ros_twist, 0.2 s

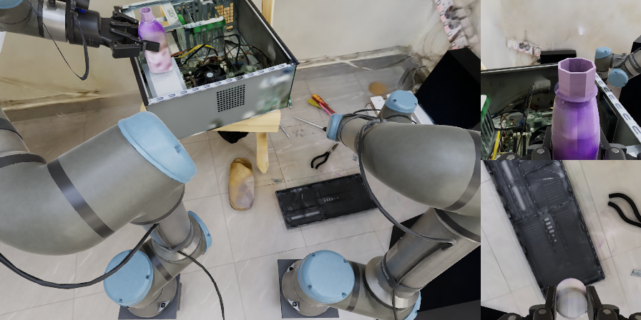R 420 -480 280, -1 0 -100, 99 -14 0, 30. L 478 174 735, 19 -91 -37, -98 -21 0, 37. Camera -113 -17 1182, 51 -2 -86, -1 -100 2

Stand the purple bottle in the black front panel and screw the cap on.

right_twist: {linear: {x: 0.007, y: -0.005, z: -0.009}, angular: {x: 0.00, y: 0.01, z: 0.03}}
right_gripper: {position: 0.000}
left_twist: {linear: {x: 0.001, y: -0.002, z: 0.000}, angular: {x: 0.00, y: 0.00, z: 0.00}}
left_gripper: {position: 0.000}
